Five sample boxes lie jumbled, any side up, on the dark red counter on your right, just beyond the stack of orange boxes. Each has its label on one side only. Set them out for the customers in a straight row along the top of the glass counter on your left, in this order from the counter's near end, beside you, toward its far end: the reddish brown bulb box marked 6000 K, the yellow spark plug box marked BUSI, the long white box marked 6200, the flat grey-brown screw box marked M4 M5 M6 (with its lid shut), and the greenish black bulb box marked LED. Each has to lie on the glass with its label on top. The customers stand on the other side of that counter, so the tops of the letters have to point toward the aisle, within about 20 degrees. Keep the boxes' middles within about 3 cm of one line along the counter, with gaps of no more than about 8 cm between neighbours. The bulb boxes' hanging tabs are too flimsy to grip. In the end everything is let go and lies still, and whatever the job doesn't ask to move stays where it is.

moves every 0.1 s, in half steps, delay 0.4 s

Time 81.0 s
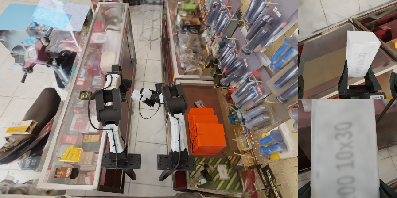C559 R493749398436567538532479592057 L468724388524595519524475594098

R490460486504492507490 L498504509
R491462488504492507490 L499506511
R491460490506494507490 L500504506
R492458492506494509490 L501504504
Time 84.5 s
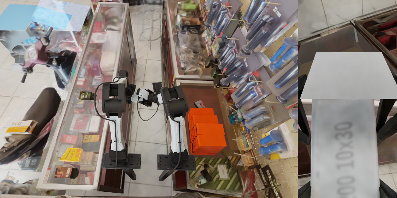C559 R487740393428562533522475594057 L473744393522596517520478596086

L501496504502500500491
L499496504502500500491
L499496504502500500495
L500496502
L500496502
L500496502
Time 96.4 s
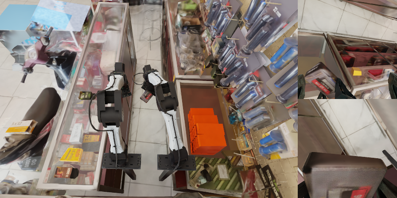C559 R505746409498599517582511443069 L464721398506593537469467589094

R440432523505552538490
R455436526507540529490
R466438529510530522490
R476442529510518516490
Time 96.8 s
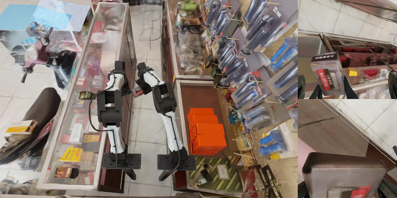C559 R493739409486597522554526420069 L464719400504592539468464588094

R483444529513512511490
R489448530513506509490
R490450527512504507490
R490452527514502507490
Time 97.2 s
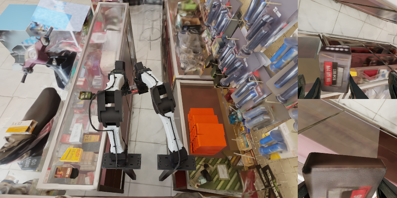C559 R487737408481595523535529411069 L464719400504592540468464587094

R490452527514502505490
R493458522511502503490
R496472516507502502490
R500490506
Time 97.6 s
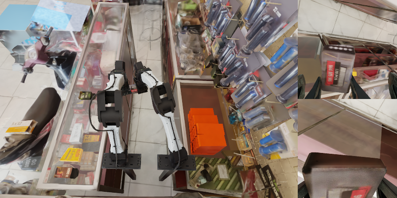C559 R486736409479595524532530410069 L464719400504592540468464587094

R502504500
R503508497
R503506497
R503506497
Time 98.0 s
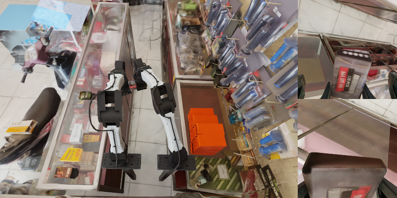C559 R485730412477593530530536411069 L464719400504592539468464587094

R501506498
R501506498
R501506498
R502506500
R502506500
R502506500
R501506498 L501508506501502498493
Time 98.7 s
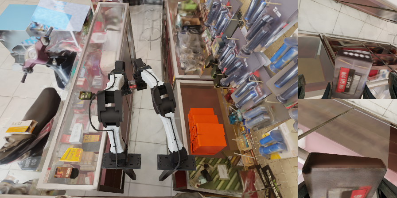C559 R485729412477593529530535411069 L464719400504592539468464587094

R500504498 L505514511501502498493
R500506498 L511524526503510497500
R502504500 L516528539505518497500
R502506500 L519536543506518499500
R500504498 L520544538505516497500
R500504498 L517542529503512497500
R500504498 L516536523501510498500
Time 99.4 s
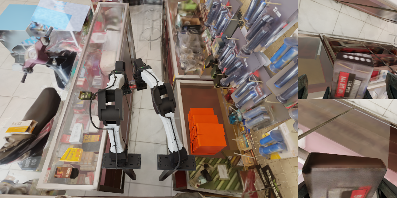C559 R485729412477593529530535411069 L464722402504592539468464588088

R502504500 L515522517501508498500
R502504500 L512512516504506499500
R500504500 L511504512504506499500
R500504498 L510500508504506499500
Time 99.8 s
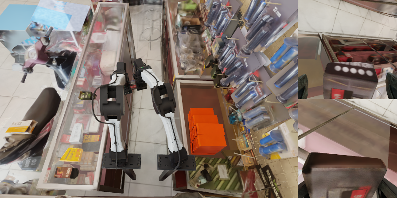C559 R485729412477593529530535411069 L465730407506591540473463589088

R500504500 L508498506503504497500
R502504500 L508498506
R500504500 L507498504
R500504500 L507498504
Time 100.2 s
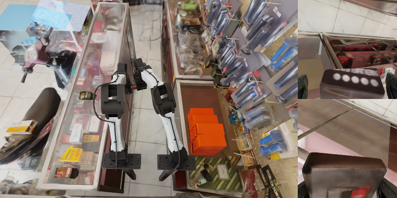C559 R485729412477593529530535411069 L466732409507592540474463589088

L507500502
L506500500500504500492
L504500499500502500492
hold
hold
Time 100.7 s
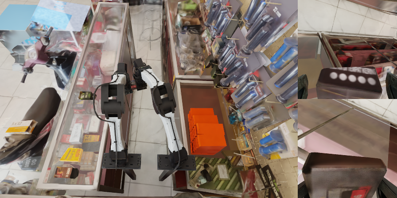C559 R485729412477593529530535411069 L466732410508591541474462589088

hold
hold
L500500500500500500494
L500500500500500500494
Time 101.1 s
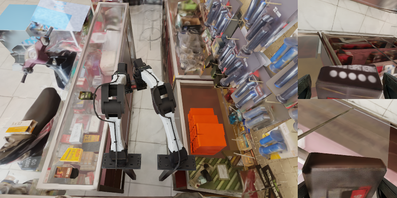C559 R485729412477593529530535411069 L467732410509591541475462589081

hold
hold
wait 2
L500500500500500500465
L500500500500500500465
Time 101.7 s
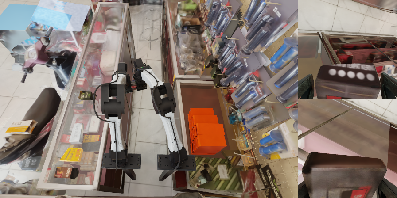C559 R485730412477593529530535411069 L467732410509591541475462589076

L500500500500500500479
L500500500500500500479
L500500500500500500479
hold
hold
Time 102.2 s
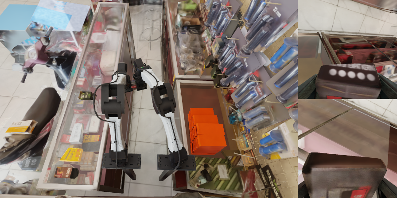C559 R485730412477593529530535411069 L467732410509591541475462589063

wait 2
R500500500500500500529
R500500500500500500529
R500500498500500500521
R501504496
R501504498
R503504497
R503490495502500500500 L487496499499502504490
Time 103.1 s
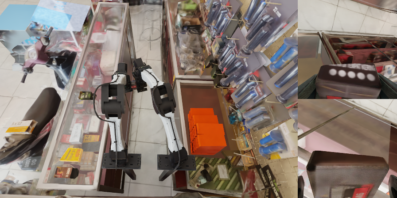C559 R485729412477593529530536411097 L467732410509591541475462589063

R503476495 L475492498500504506490
R508464490 L445488493498510515490
R511450487 L421480491497514521490
R511440487 L381472487493518531490
R511434485 L358464484493524537490
R509444487504498501500 L348462478490532542490
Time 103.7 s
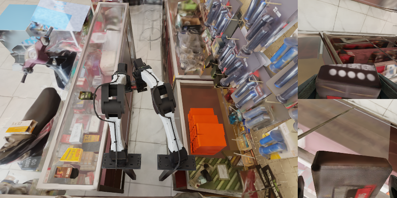C559 R485730412477593528530534411097 L466733408508592539479464591063

R509458487 L346464471486538543490
R506468490 L351468463481544540490
R503470495 L353474458479548538490
R503470495 L359482455474554535490
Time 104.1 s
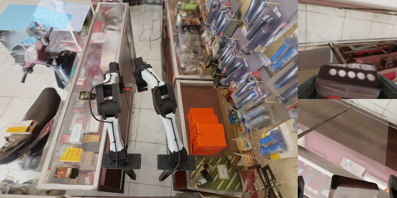C559 R486725410477593528530534411097 L451731405502595533490468594063

R503468495 L364486452471556532490
R503470495 L372488452469562526490
R503472497 L376490451471564524490
R501484498 L384494455471568517490
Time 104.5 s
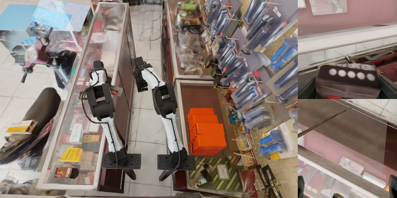C559 R486725409477593528530534411097 L429726398493597523514478597063

R501498498 L390500456470570514490
R503506497 L398510464471574509490
R501506498 L405518466472576505490
L417530473477578500490
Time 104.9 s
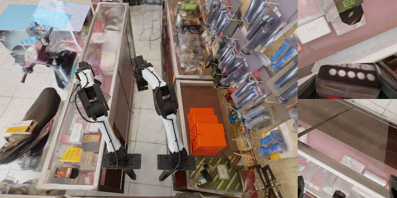C559 R486720409477593530531536412097 L410726391489599511542494590063

L424540478481580497490
L439554486483582492490
L451566494486584487490
L470586503494582483490
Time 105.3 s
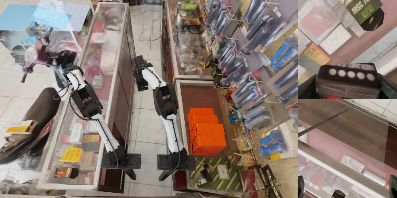C559 R486720409477593529531536412097 L394729385492600500574506567063

L484598512499580480490
L496596507502560483490
L499590504503540489490
L498566499503520495490
